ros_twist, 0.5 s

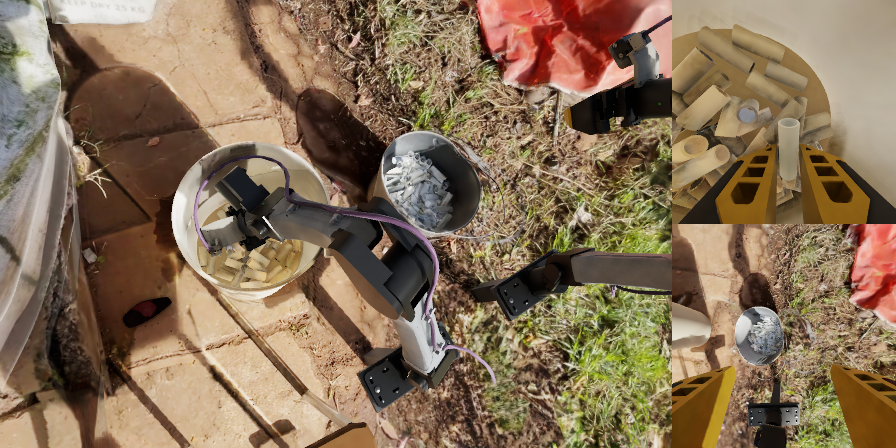R 276 -223 509, 47 0 -88, -1 -100 0, 93. L 418 351 122, 23 18 -96, 97 2 23, 16. Camera 211 459 988, 13 -33 -93, -47 -85 24

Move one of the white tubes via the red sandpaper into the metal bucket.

right_twist: {linear: {x: 0.000, y: 0.000, z: 0.000}, angular: {x: 0.00, y: 0.00, z: 0.00}}
right_gripper: {position: 0.093}
left_twist: {linear: {x: -0.027, y: -0.009, z: 0.184}, angular: {x: 0.11, y: -0.03, z: -0.16}}
left_gripper: {position: 0.014}
